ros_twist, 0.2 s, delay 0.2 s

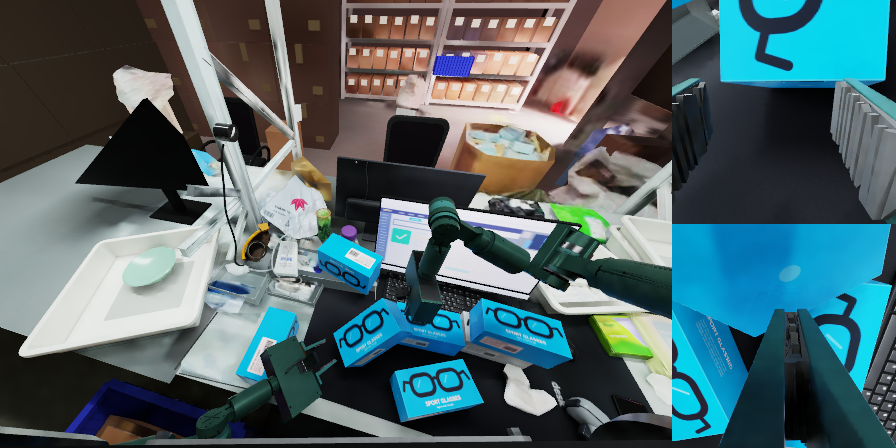R 339 -202 192, -8 4 -100, 99 -14 -8, 0. L 261 32 100, 53 -68 -51, -84 -50 -21, 51. Base. Camera 56 1 810, 71 0 -70, -1 -100 0

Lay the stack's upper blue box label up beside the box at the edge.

right_twist: {linear: {x: -0.014, y: 0.021, z: -0.006}, angular: {x: -0.08, y: -0.02, z: 0.06}}
right_gripper: {position: 0.000}
left_twist: {linear: {x: -0.076, y: -0.012, z: -0.128}, angular: {x: 0.00, y: -0.15, z: 0.08}}
left_gripper: {position: 0.050}
cmd_vel: {linear: {x: 0.000, y: 0.000}, angular: {z: 0.00}}
